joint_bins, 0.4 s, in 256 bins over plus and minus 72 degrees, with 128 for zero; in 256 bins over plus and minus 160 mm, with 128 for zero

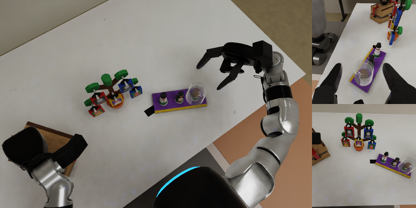R joints -25 -73 1 44 43 -9 61, 283 -283 148, -9 86 -50, 99 10 0, 80, tips -5 51 146, -3 147 143, -47 55 75. L joints -46 66 -33 -6 37 39 -29, 379 276 115, 8 25 -96, 99 -9 6, 17, tips 11 89 133, 12 126 132, 55 59 67. Camera 116 21 765, 28 -17 -95, -54 -84 -1

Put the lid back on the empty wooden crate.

128 128 128 128 128 128 128 231 128 128 128 128 128 128 128 128 128 126 126 128 138 124 121 128 19 128 128 128 128 128 128 128 128 128
